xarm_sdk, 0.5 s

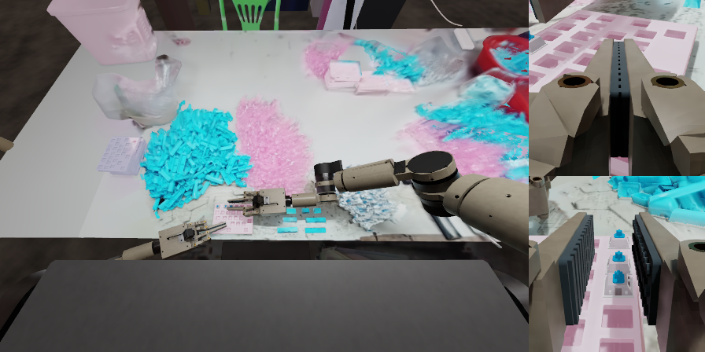R 334 114 43, -2 98 -18, 100 2 0, 18. L 269 147 24, 36 -91 -20, -93 -36 0, 0. Base. Head 0 66. Camera 172 1 640, 41 0 -91, 0 -100 -1
right.set_servo_cartesian([334.1, 114.1, 42.8, -179.0, -79.4, 89.9])
right.set_gripper_position(199)
left.set_servo_cartesian([268.7, 147.3, 23.9, 179.2, -78.2, -67.8])
left.set_gripper_position(0)
base.move(0.0, 0.0, 0.0)
head.move(0.0, 65.9)

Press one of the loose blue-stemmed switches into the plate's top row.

right.set_servo_cartesian([336.0, 112.9, 39.5, -180.3, -79.4, 91.1])
right.set_gripper_position(77)
left.set_servo_cartesian([268.9, 147.5, 23.9, 178.8, -78.2, -67.4])
base.move(0.1, 0.0, 0.0)
head.move(0.0, 66.0)
